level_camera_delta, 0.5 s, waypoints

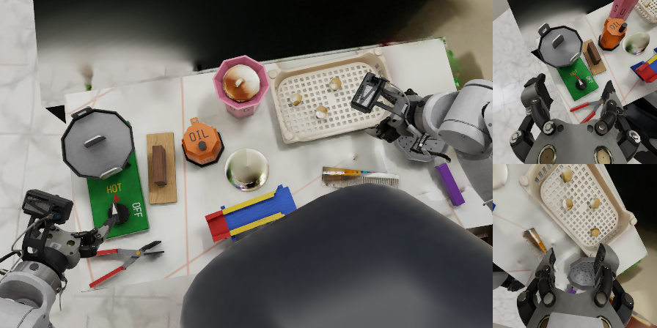R 273 890 296, -36 88 30, 49 -10 87, 76. L -298 830 90, 19 63 75, 96 4 -28, 98. Camera 1011, 0 98 21, 100 0 0

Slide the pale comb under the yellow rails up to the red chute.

R530530440486479476484 L580520490495534503490
